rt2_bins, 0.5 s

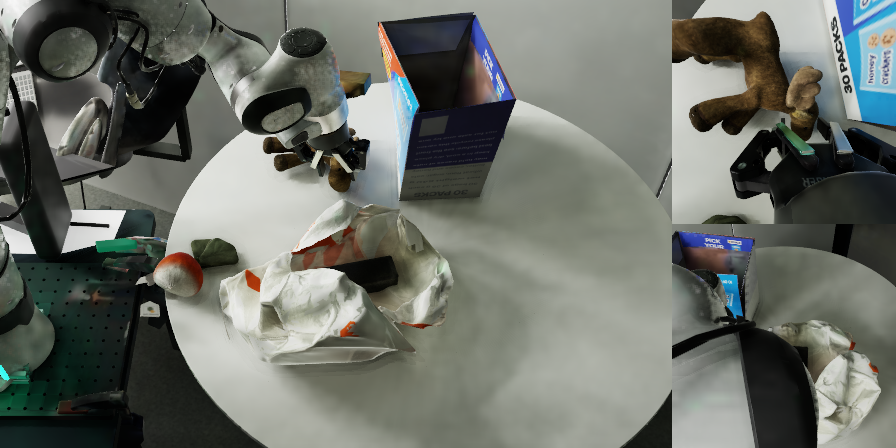R 530 335 37, 17 14 -98, 95 -27 12, 59. Camera 548 -777 1179, -1 65 -76, 100 3 1

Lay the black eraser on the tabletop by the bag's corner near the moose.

0 127 102 174 117 130 172 58
